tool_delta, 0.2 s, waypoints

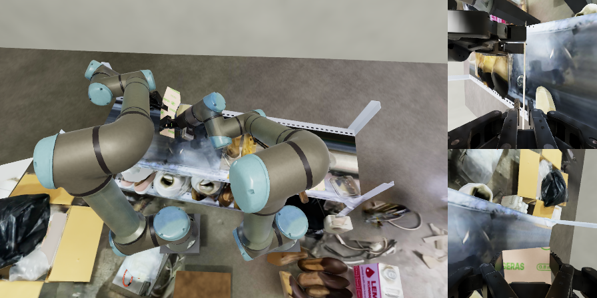R -231 892 565, -71 71 3, -71 -70 -5, 76. L -256 865 675, 71 70 -2, -70 71 2, 14. Camera 1605, 1 88 48, 100 -2 0

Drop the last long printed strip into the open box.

R500500500500500500490 L500500500500500500486
